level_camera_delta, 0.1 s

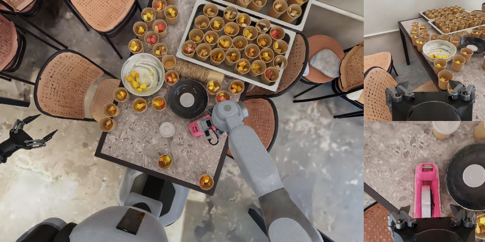R 142 921 43, -1 100 0, -39 0 92, 88. L -522 790 32, 53 59 61, 75 1 -66, 90. Camera 1053, 0 100 5, 100 0 0

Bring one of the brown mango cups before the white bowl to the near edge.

R501492497499500500502
